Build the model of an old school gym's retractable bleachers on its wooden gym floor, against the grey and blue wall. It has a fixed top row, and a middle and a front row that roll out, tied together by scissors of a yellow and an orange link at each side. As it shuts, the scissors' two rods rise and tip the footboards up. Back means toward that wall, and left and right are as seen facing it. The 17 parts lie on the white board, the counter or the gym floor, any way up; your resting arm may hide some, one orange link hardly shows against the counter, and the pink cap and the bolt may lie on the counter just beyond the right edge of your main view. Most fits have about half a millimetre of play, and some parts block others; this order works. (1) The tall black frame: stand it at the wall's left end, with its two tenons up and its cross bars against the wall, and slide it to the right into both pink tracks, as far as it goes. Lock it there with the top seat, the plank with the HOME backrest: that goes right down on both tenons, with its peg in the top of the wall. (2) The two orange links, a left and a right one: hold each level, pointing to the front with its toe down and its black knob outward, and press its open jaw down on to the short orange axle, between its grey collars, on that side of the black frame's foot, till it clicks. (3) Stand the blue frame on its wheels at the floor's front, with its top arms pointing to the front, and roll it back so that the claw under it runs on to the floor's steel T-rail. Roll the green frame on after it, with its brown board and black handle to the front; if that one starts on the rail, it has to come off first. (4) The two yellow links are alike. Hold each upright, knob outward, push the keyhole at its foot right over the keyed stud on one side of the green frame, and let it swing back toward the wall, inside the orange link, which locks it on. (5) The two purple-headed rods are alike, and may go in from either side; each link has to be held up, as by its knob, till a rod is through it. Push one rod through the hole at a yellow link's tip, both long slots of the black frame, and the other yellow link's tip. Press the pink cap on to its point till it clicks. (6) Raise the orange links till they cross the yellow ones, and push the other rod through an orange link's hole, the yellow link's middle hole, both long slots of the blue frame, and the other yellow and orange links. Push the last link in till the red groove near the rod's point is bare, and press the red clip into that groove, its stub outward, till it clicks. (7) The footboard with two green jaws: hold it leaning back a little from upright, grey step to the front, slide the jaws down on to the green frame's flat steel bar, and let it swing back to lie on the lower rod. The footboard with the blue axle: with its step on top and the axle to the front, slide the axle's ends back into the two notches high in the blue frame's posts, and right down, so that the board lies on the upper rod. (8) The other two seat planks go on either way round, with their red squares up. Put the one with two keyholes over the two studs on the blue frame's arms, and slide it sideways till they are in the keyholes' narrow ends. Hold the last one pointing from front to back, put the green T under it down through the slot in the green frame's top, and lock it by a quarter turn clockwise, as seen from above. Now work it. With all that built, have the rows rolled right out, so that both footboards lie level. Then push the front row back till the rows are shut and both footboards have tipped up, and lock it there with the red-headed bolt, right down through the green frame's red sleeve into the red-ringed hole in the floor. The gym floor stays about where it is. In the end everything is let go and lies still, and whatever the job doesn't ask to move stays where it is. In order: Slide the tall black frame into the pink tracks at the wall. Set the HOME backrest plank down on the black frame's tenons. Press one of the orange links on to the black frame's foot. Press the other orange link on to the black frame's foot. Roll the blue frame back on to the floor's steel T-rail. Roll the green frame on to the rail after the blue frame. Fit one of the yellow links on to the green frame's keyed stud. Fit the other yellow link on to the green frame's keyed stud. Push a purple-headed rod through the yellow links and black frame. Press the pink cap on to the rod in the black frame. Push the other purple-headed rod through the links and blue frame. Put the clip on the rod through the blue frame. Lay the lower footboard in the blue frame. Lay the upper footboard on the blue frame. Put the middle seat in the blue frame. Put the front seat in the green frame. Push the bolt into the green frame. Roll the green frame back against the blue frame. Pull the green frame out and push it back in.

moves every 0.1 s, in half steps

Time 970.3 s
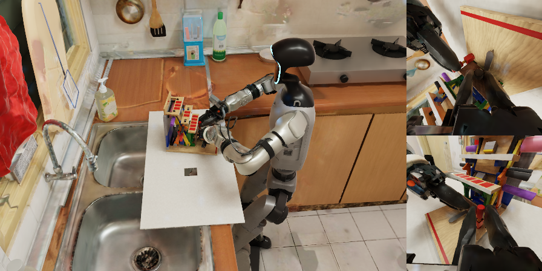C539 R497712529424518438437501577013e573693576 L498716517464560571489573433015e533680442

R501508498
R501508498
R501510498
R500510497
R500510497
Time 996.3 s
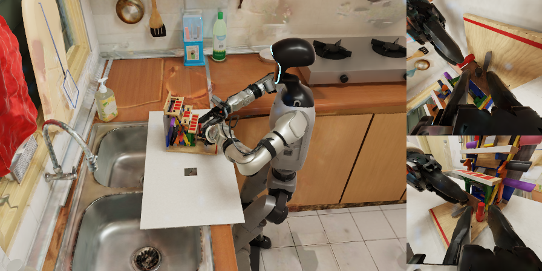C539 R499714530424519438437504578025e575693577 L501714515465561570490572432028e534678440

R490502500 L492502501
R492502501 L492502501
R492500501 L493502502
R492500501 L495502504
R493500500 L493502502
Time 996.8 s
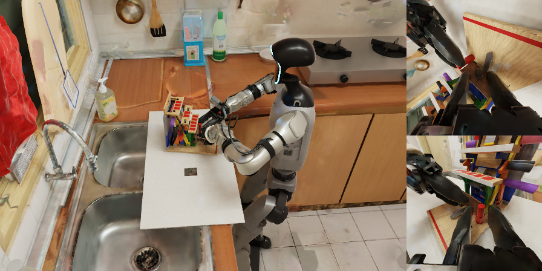C539 R498715529424519438437503578025e574693576 L500715516464562570490572432028e533679441

R493502500 L492502501
R493502500 L492502504
R492500501 L494502505
R492500501 L495502504
R490500500 L493502502
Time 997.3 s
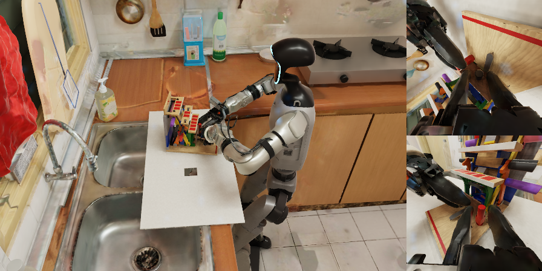C539 R497715529424519438437503578025e573694576 L500716517464562570490572432028e533679442

R493502500 L493502500
R495500504 L494500501
R498500503 L496498499
R496500505 L496498499
R496500505 L496498499
R498500503 L496500499
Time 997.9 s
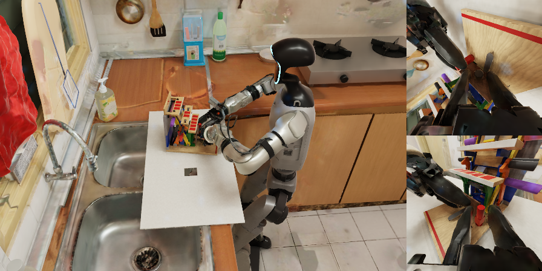C539 R497715529424520438437503578025e573694576 L499716517464561570490572432028e532680443

hold
hold
hold
hold
R500498500502500501475 L500500500500500500473
R500500500502500501475 L500500500500500500473
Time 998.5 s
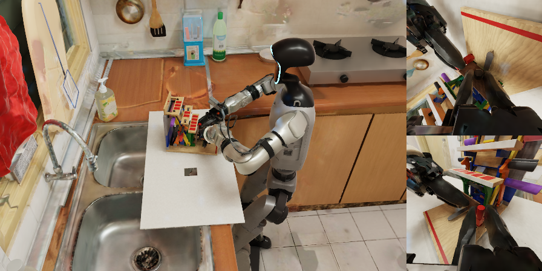C539 R497715529424520438437503578013e573694576 L499716517464561570490572432015e532680443

R500500500500500500487 L500500500500500500486
R500500500499500502488 L500500500500500500486
R500500500499500502488 L500500500500500500486
hold
hold
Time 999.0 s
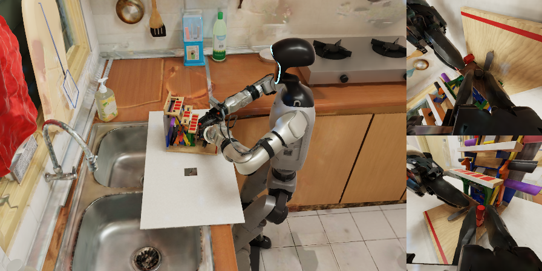C539 R497715529424519438437502578012e573694576 L499716517464561570490572432015e532680443

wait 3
R500498500
R500496500
R500496500
R500494500
R500492500
R500490500
R498488499
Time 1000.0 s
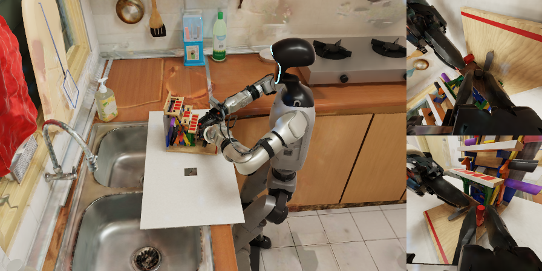C539 R497715529424519438437502578012e573694576 L499716517464561570490572432015e532680443

R498486499
R500488500
R500488500
R499488502
R498488499
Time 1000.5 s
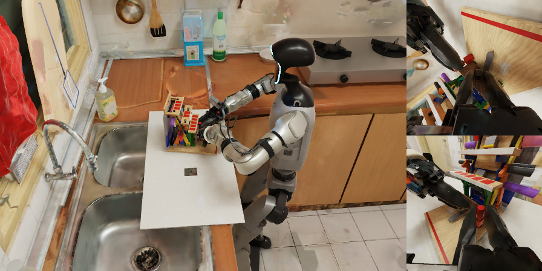C539 R497714529424519438437502578012e573693576 L499716517464561570490572432015e532680443

R498486499
R498486499
R500488500
R499488502
R499486502
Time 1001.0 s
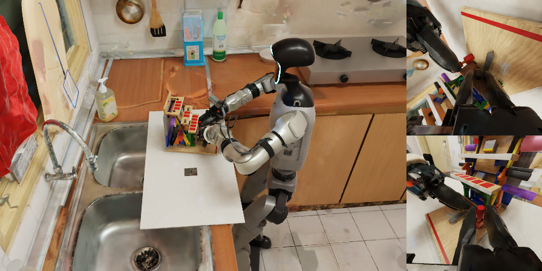C539 R497712529424519438437502578012e573692577 L499716517464561570490572432015e532680443

R498488499
R498488499
R497488500
R499486502
R500486500
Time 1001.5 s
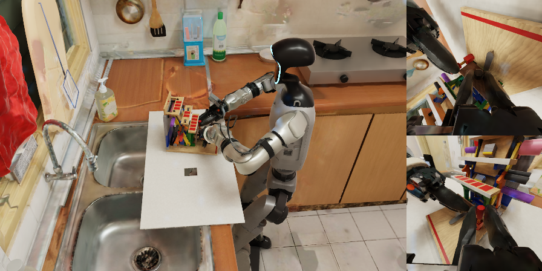C539 R497711529424519438437502578012e573692577 L499716517464561570490572432015e532680443

R500486500
R498488499
R498488499
R497488500
R499486502
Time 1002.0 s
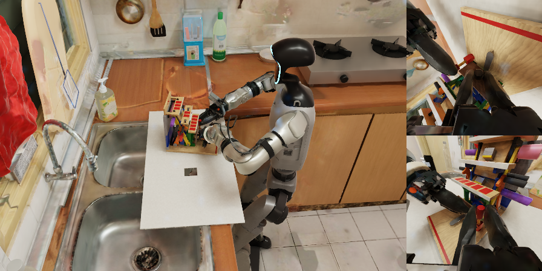C539 R497710529424519438437502578012e573691577 L499716517464561570490572432015e532680443

R500486500
R500486500
R498488499
R497488500
R499486502
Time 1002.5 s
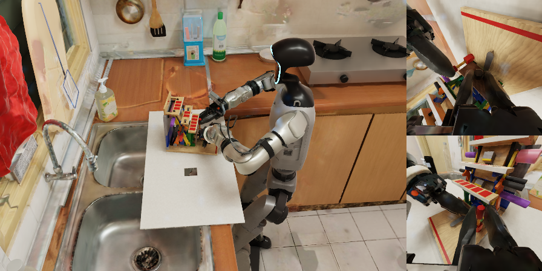C539 R497709529424519438437502578012e573690577 L499716517464561570490572432015e532680443

R500486500
R500488500
R498488499
R499490502
R499492502
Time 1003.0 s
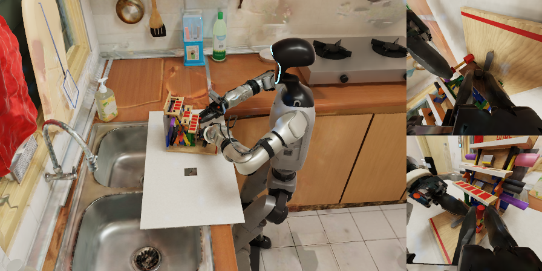C539 R497707529424519438437502578013e573690578 L499716517464561570490572432015e532680443

R499494502
R498494499
R498494499
hold
hold
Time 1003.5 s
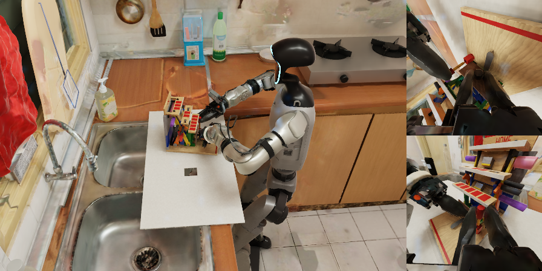C539 R497707529424519438437502578013e573689578 L499716517464561570490572432015e532680443

R505498506
R512498511
R515498514500500497490
R514498511
R516498509
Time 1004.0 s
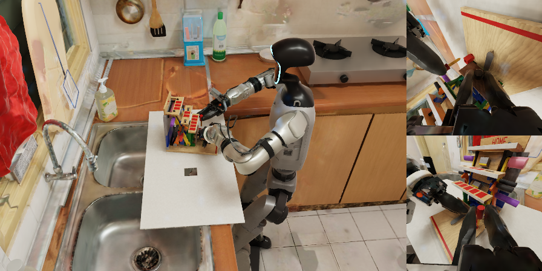C539 R499706532423520439438502579013e575687579 L499716517464561570490572432015e532680443

R514500508
R511498506
R508498506
R510498507
R510500507
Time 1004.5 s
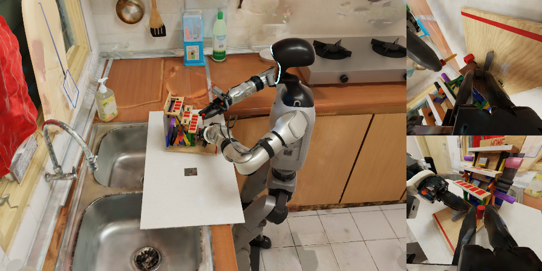C539 R501706534423520439438502579013e577686580 L499716517464561570490572432015e532680443

R509500504
R508500503
R506500505
R506500505
R508500503
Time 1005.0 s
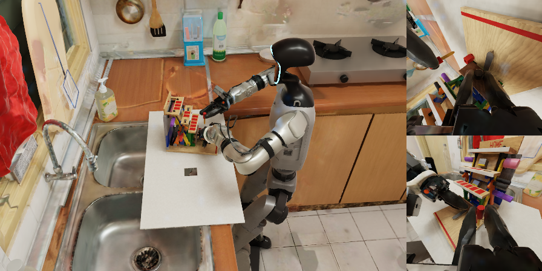C539 R502706535423520439438502578013e578685581 L499716517464561570490572432015e532680443

R508500503
R508502503
R506502505
R505502504
R505500504
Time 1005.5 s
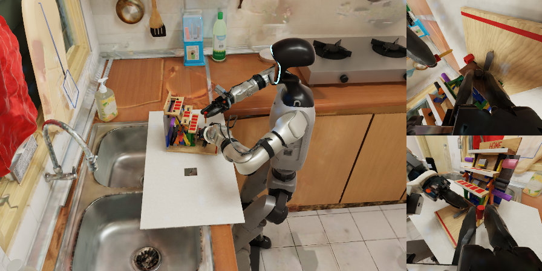C539 R503705535423520439438502578013e580684581 L499716517464561570490572432015e532680443

R506500505
R506502505
R508502503
R506502502
R506502502
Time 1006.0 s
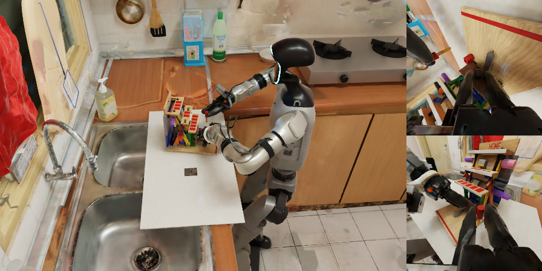C539 R504705536423520439438502578013e581683581 L499716517464561570490572432015e532680443

hold
hold
hold
hold
hold
hold
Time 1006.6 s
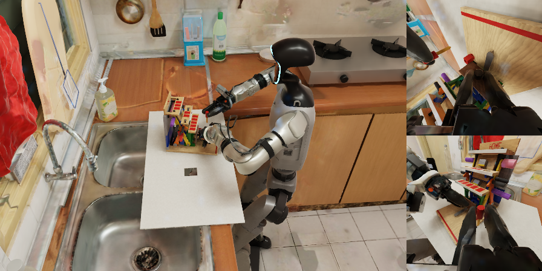C539 R504705536424520439438503578013e581683581 L499716517464561570490572432015e532680442

hold
L503500500
L504500501
L508500499
L514500498
L517500498
L518500499
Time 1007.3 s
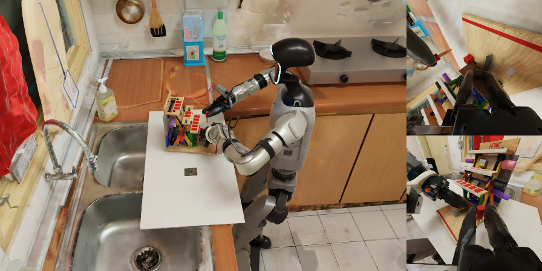C539 R504705536424520439438503578013e581683581 L501716516464561570490572432015e533680442

L514500498
L516500499
L517500498
L514500498
L516500499
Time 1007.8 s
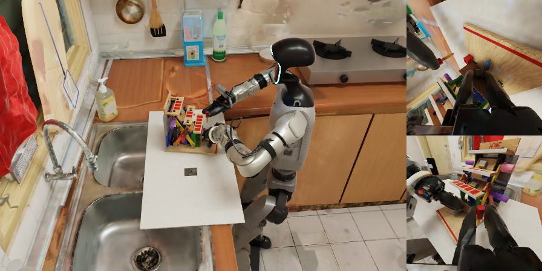C539 R504705536424520439438503578013e581683581 L504716516464561570490572432015e534680441

L517500498
L516500499
L516500499
L517500498
L514500498
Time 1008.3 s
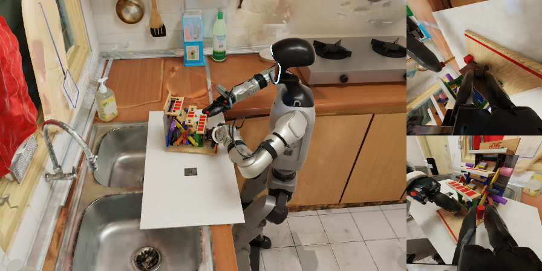C539 R504705536424520439438503578013e581683581 L507716516464561570490572432015e535681440

L516500499
L517500498
L514500498
L516500499
L516500499
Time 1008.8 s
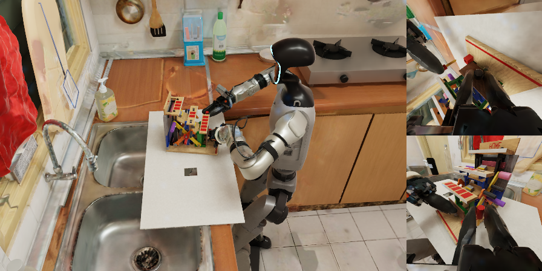C539 R504706536424520439438503578013e581683581 L509716515464561570490572432015e536681439

L516500499
L517500498
L517500498
L517500498
L514500498
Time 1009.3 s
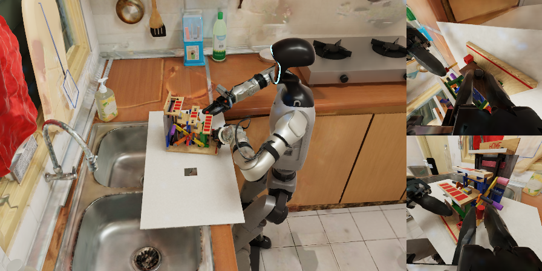C539 R504706536424520439438503578013e581683581 L512716515464561570490572432015e537682438

L514500498
L514502498
L511502498
L508500499
L508500499
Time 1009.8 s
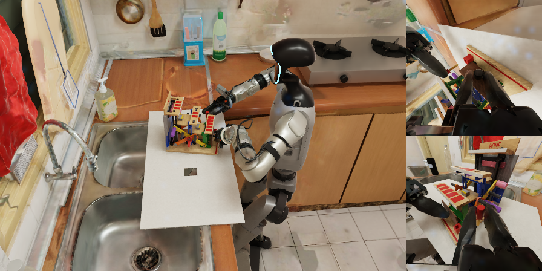C539 R504706536424520439438503578013e581683581 L514716515464561570490572432015e537682438

L506500499
L506500499
L504500501
L504502501
hold
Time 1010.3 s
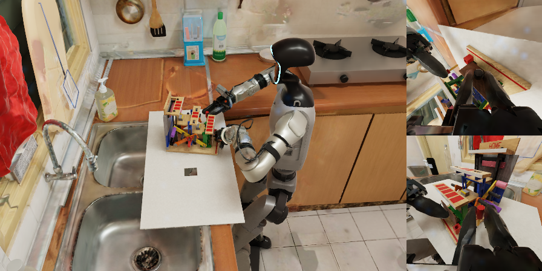C539 R504706536424520439438503578013e581683581 L514716515463561570490572431015e538682437

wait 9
L503500500
hold
hold
hold
hold
hold
L498500499
L497500500
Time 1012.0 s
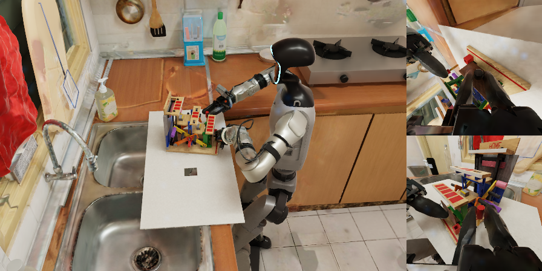C539 R504706536424520439438503578013e581683581 L515716515463561570490572432015e538683437

L493500500
L489500502
L486500502
L482500501
L500500500
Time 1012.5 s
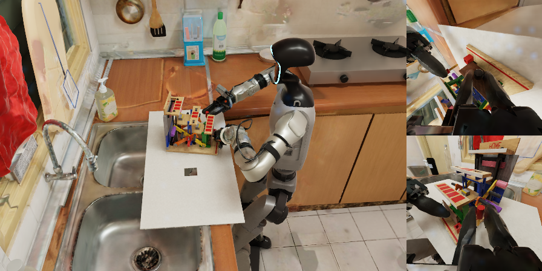C539 R504706536424520439438503578013e581683581 L514716515464561570489572432015e537682437

L500500500500500500490
hold
hold
hold
L496500499
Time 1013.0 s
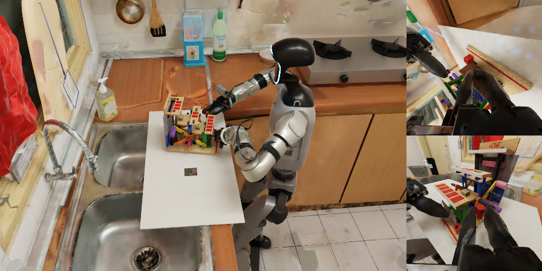C539 R504706536424520439438503578013e581683581 L514716515464561571489572432015e537682437

L496500499
L494498498
L494500498
L493500500
L488500499
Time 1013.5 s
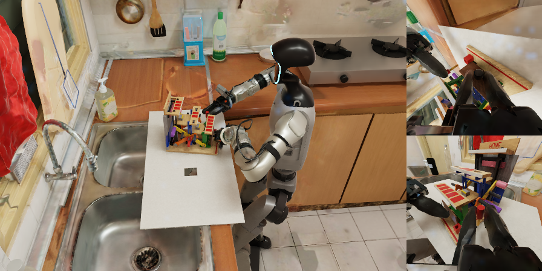C539 R504706536424520439438503578013e581683581 L514716515465561571489572432015e537682437

L487498500
L484498501
L482500501
L479500502
L477500500
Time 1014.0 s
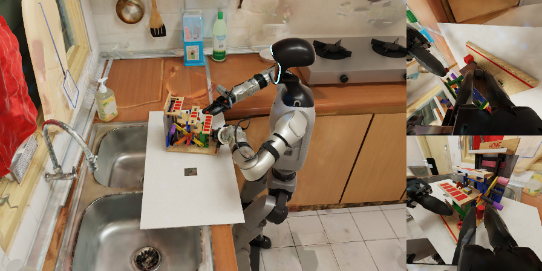C539 R504706536424520439438503578013e581683581 L511716515465561571488572432015e537681438

L482500501
L482500501
L482500501
L484500501
L483498500
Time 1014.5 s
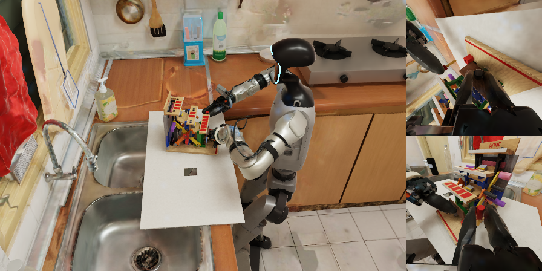C539 R504706536424520439438503578013e581683581 L509716515465561571488572432015e536681439

L480498500
L482498501
L482500501
L480498500
L482498501
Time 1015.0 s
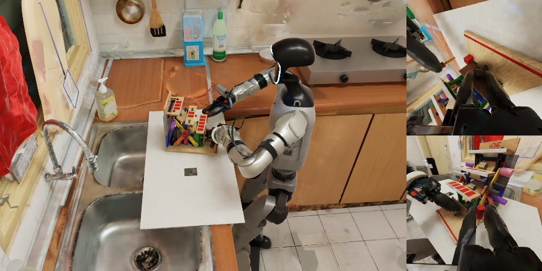C539 R504706536424520439438503578013e581683581 L506716516465561571488572432015e535680440

L482500501
L479498502
L483498500
L483498500
L482498501
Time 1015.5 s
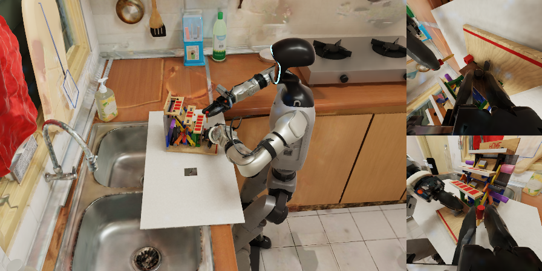C539 R504706536424520439438503578013e581683581 L503716516465561571488572432015e534680440

L482498501
L482498501
L480498500
L482498501
L484498501
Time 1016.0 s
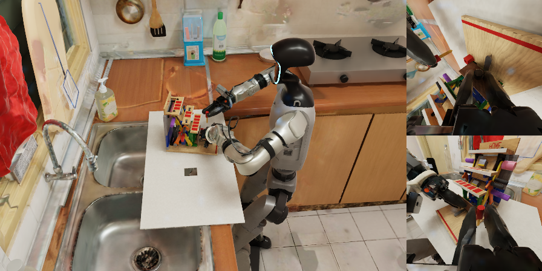C539 R504706536424520439438503578013e581683581 L501716516465561571488572432015e533679442

L484498501
L484498501
L486498499
L490498500
L493498500
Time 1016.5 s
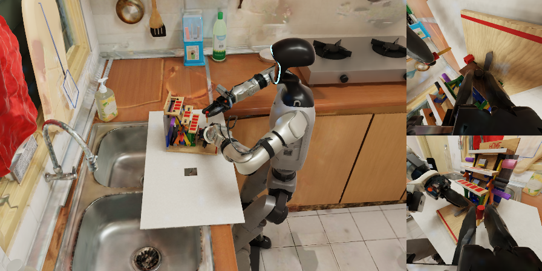C539 R504706536424520439438503578013e581683581 L499716516465561571488572432015e532679442

L493498500
L493498500
L493498500
L496498499
hold
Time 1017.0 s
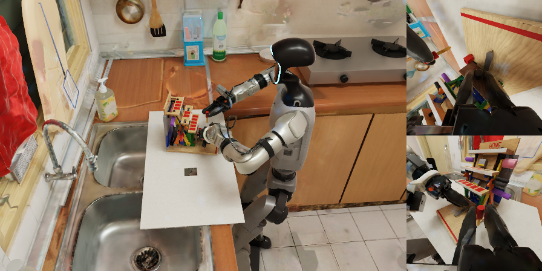C539 R504706536424520439438503578013e581683581 L499716517465561571489572432015e532679442

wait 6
R494500495
R488500489
R485502484
R485506486
R489506492
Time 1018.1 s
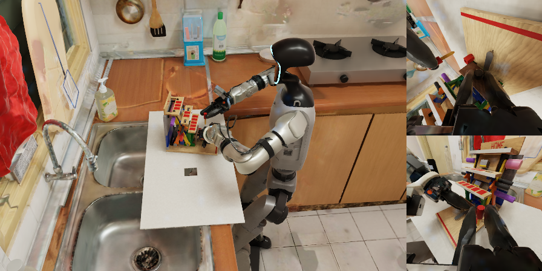C539 R502706534424519438437504578013e578685580 L499716517465561571489572432015e532679443

R490504493
R490502490
R488502489
R490502490
R492502491
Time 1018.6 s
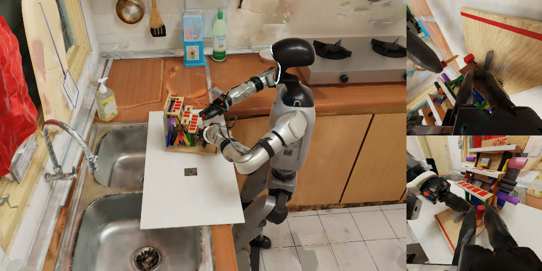C539 R500706532424520438437504578013e576687580 L499716517465561571489572432015e532679443

R492500491
R492500491
R492500494
R495500496
R495500496
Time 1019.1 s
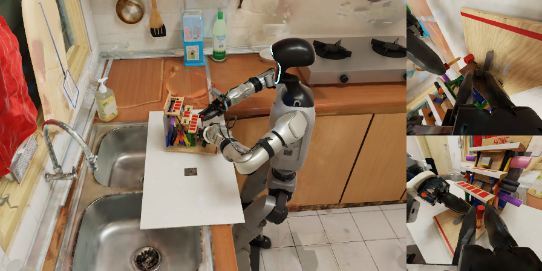C539 R499706531424520438438504578013e575688579 L499716517465561571489572432015e532679443

R494500495
R492500494
R492498494
R494498495
R494500495
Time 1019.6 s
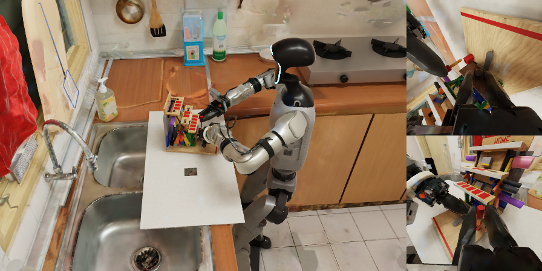C539 R498706530424520438438504578013e574688579 L499716517465561571489572432015e532679443

R495500494
R493498492
R494498495
R494498495
R494498495
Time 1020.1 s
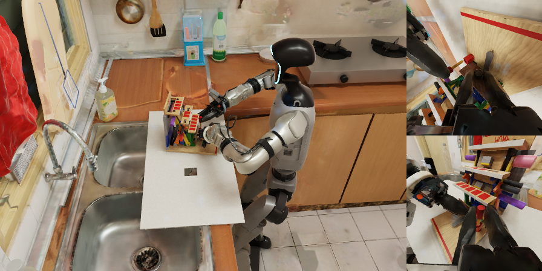C539 R497707529424520438438504578013e573689578 L499716517465561571489572432015e532679443

R495498494
R495498496
R495498496
R497498498
R498498496
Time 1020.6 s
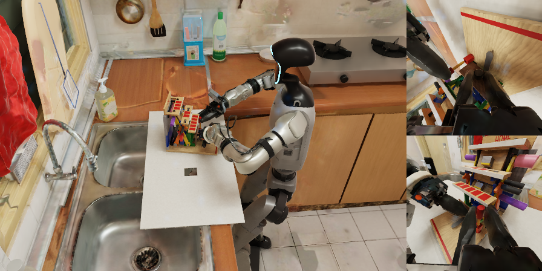C539 R497707529424520438438504578013e573689578 L499716517465561571489572432015e532679443

R498498496
R497498498
R498498499
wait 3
R501500498 L499500502
R500502500
hold
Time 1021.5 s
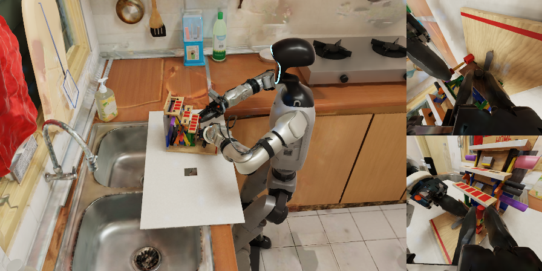C539 R497707529424520438438503578013e572689578 L499716517465561571489572432015e532679443

hold
hold
hold
R502502501
R502504501
R502506501
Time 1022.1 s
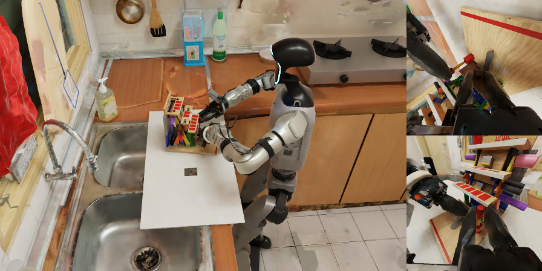C539 R497707529424520439438503578013e572689578 L498716517464561570489572432015e532679443

R500506500
R501506498
R501506498
R502506501
R500506500
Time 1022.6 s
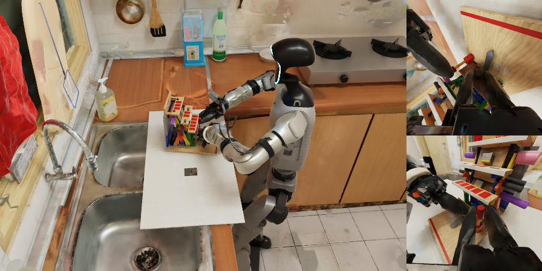C539 R497708529423520439438503578013e573690578 L498716517464561570489572432015e532679443

R501506498
R501506498
R503506500
R502508501
R501508498
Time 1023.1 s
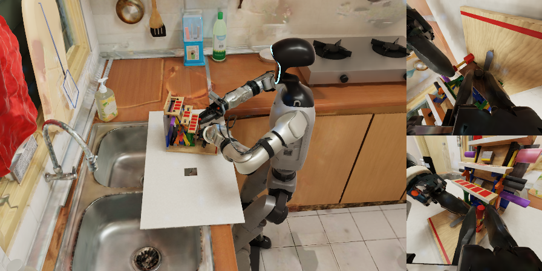C539 R497709529423519439438503578013e573691577 L498716517464561570489572432015e532679443

R501510498
R503510500
R503508500
R503508500
R503510500
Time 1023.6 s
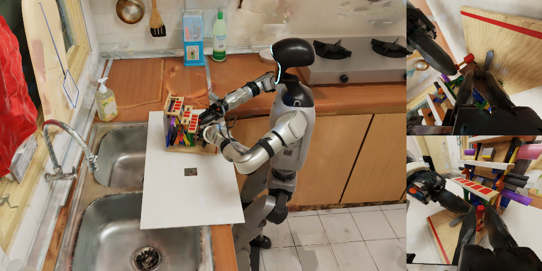C539 R496710529423519439438503579013e573691577 L498716517464561570489572432015e532679443

R501510498
R501512498
R503510500
R502508501
R503508500
